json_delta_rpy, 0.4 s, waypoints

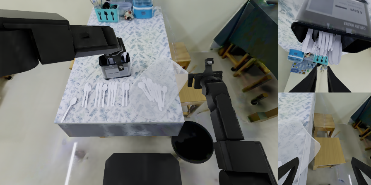R 615 -283 155, 85 -10 -52, -1 -98 17, 99. L 736 156 202, 66 11 -74, -33 93 -15, 18. Base. Camera 218 25 652, 50 0 -86, 1 -100 0

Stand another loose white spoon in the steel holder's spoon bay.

{"right": {"position": {"x": -0.1, "y": -0.1, "z": -0.6}}, "left": {"position": {"x": -74.9, "y": 18.9, "z": -10.8}, "rotation": {"roll": -28.6, "pitch": 4.1, "yaw": 30.4}, "grip": 0.20}, "base": {"forward": -0.1, "left": 0.1, "turn_left": 0.0}}
